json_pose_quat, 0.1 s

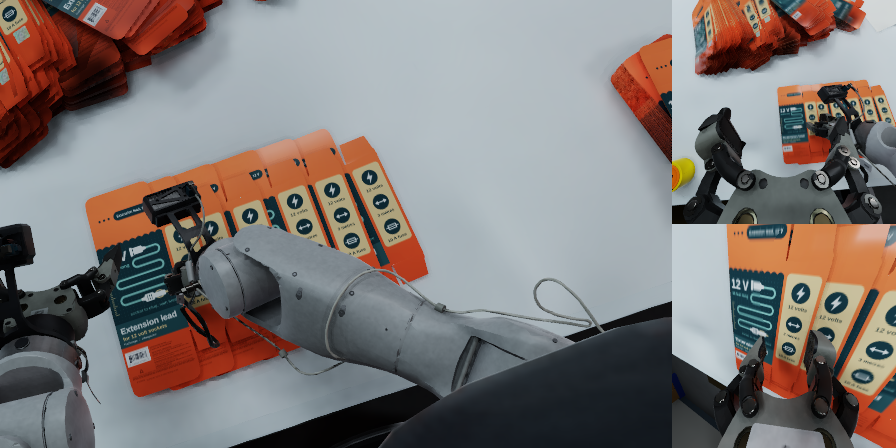R 442 197 33, 30 39 -87, 18 -92 -35, 55. L 446 303 253, 79 -6 -61, -8 -100 0, 120. Camera 196 61 1063, 24 -8 -97, -31 -95 0
{"right": {"position": [0.442, 0.197, 0.033], "rotation": [0.192, -0.965, -0.062, -0.166], "gripper": 0.055}, "left": {"position": [0.446, 0.303, 0.253], "rotation": [0.018, 0.896, -0.036, 0.441], "gripper": 0.120}}

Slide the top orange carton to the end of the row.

{"right": {"position": [0.441, 0.196, 0.033], "rotation": [0.194, -0.965, -0.062, -0.166]}, "left": {"gripper": 0.121}}
